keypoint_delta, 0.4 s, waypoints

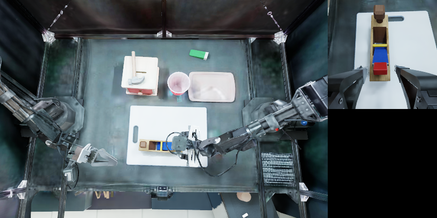R 55 867 49, -56 83 5, 8 -1 100, 45. L -177 747 -16, 89 21 -40, 19 -98 -11, 36. Camera 974, -1 97 23, 100 1 0

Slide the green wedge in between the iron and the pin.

R536455545488495493497495519 L500500500500496499499505500
